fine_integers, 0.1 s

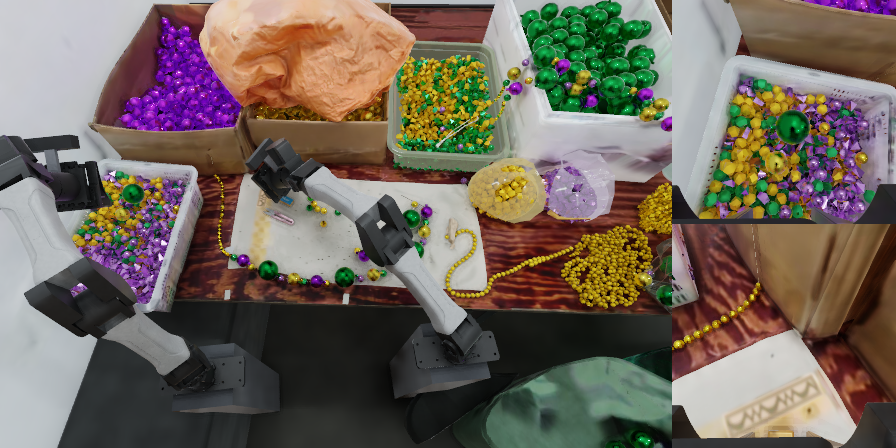R 490 124 29, 43 61 -67, 82 -58 0, 44. L 367 503 221, 56 -1 -83, 0 -100 2, 51. Camera -124 -19 958, 46 -3 -89, -10 -100 -2
49046,12390,2874,-22864,-11814,-10158,4357,36687,50279,22111,29916,147,9109,5060

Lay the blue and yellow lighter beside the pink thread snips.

48961,12369,4175,-22766,-11833,-10207,4316,36689,50282,22138,29921,141,9138,5036
